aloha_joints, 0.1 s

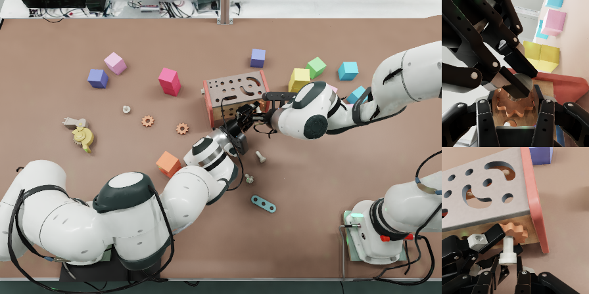R joints -6 17 48 -138 -113 163 141, 386 -123 114, 51 30 -80, 14 -95 -26, 25. L joints -109 64 46 -112 147 120 -129, 420 -116 114, 66 -75 7, -11 -19 -98, 51. Camera -87 27 1040, 35 0 -94, 0 -100 0
[-1.905, 1.119, 0.805, -1.953, 2.558, 2.089, -2.244, 0.58, -0.108, 0.289, 0.835, -2.406, -1.968, 2.841, 2.467, 0.28]

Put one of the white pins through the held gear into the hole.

[-1.923, 1.134, 0.822, -1.954, 2.550, 2.100, -2.259, 0.12, -0.106, 0.300, 0.837, -2.403, -1.991, 2.830, 2.481, 0.00]
